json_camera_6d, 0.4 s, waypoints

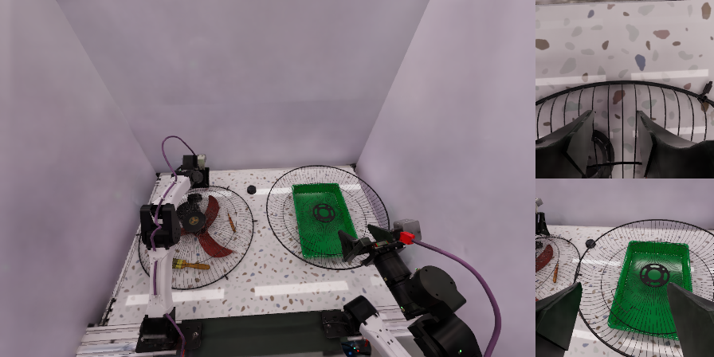R 240 139 552, -25 -71 65, 96 -12 24, 88. L -333 30 1062, -2 0 100, 100 -1 2, 45. Camera 879, 0 -66 -75
{"right": {"position": [0.240, 0.139, 0.552], "rotation": [0.089, -0.689, -0.720, 0.964, -0.121, 0.236], "gripper": 0.088}, "left": {"position": [-0.333, 0.030, 1.062], "rotation": [-0.014, -1.000, 0.001, 1.000, -0.014, 0.016], "gripper": 0.045}}

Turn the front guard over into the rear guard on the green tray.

{"right": {"position": [0.240, 0.139, 0.552], "rotation": [0.090, -0.688, -0.720, 0.964, -0.121, 0.236], "gripper": 0.088}, "left": {"position": [-0.332, 0.010, 1.030], "rotation": [-0.012, -0.998, -0.058, 1.000, -0.013, 0.017], "gripper": 0.035}}
